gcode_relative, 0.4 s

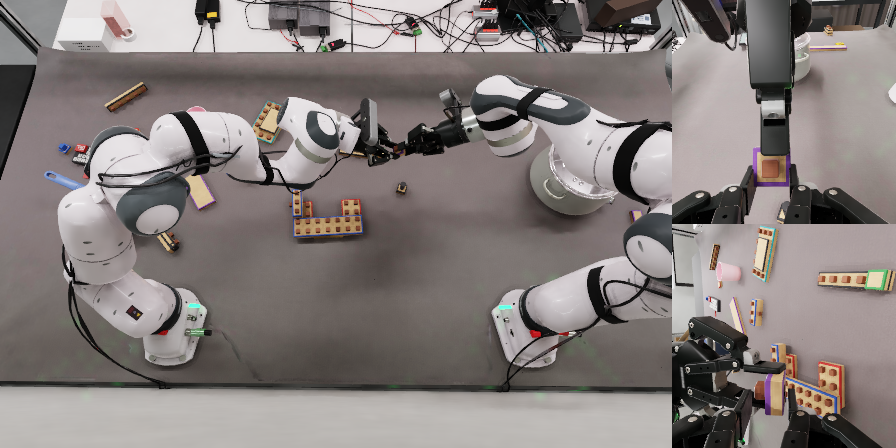R 415 -152 263, -1 80 -60, 0 -60 -80, 34. L 419 -126 242, 1 -83 -56, -100 -1 -1, 31. Camera -154 26 1214, 34 1 -94, 1 -100 -1

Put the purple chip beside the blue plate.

T1 G91 G1 X4.7 Y-25.6 Z38.2 A0.8 B-2.4 C-0.8 S33.5
T2 G91 G1 X0.1 Y-0.2 Z-0.9 A0.0 B0.0 C0.0 S0.0
